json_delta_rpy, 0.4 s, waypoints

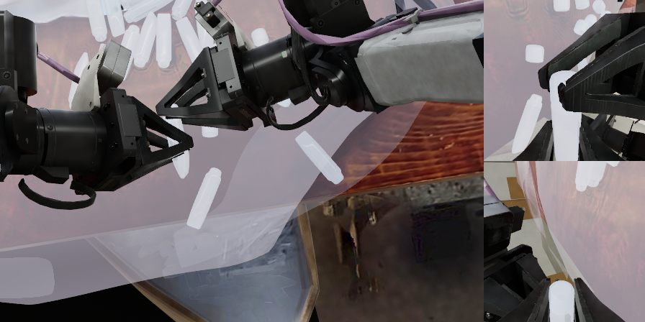R 307 58 76, -5 93 -36, 1 -36 -93, 17. L 268 64 77, 4 -80 -60, 4 -60 80, 16. Camera 44 36 689, 31 -5 -95, -17 -98 0

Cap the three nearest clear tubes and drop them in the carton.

{"right": {"position": {"x": 4.7, "y": 0.0, "z": -3.1}, "rotation": {"roll": 0.7, "pitch": 0.8, "yaw": 0.7}, "grip": 0.00}, "left": {"position": {"x": -1.0, "y": 0.6, "z": -0.3}, "rotation": {"roll": -0.4, "pitch": 0.1, "yaw": -0.1}, "grip": 0.00}}
